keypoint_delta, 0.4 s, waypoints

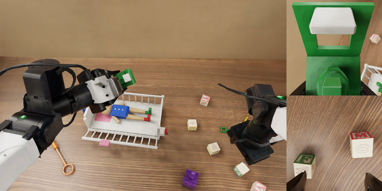R 271 611 247, 0 100 4, 35 4 -93, 59. L -78 408 358, 74 25 62, 35 64 -68, 39. Camera 703, -3 80 61, 100 4 0

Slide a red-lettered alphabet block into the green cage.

R512505484490504492505498489 L500500500496493508504508492
